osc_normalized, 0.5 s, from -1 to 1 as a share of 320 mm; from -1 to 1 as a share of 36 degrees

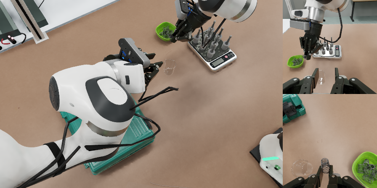R 570 -416 127, 25 44 -86, 86 -51 0, 18. L 449 -232 256, 3 -88 -47, -100 -4 0, 36. Camera 152 15 810, 36 -24 -90, -53 -85 1

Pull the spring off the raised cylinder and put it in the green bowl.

[0.169, -0.082, -0.070, -0.313, 0.250, -0.369, 0.99, -0.002, 0.066, 0.029, 0.000, 0.000, 0.000, -0.96]
